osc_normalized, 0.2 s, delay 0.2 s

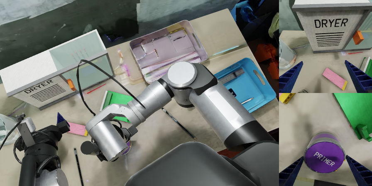R 238 39 59, 0 0 -100, 13 -99 0, 103. L 435 211 192, 79 -14 -60, -16 -99 2, 103. Camera 172 -11 982, 21 -13 -97, -53 -85 0

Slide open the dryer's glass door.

[0.092, -0.009, 0.025, 0.033, -0.146, -0.167, -0.18, -0.002, 0.000, -0.003, 0.007, 0.001, -0.003, -1.00]
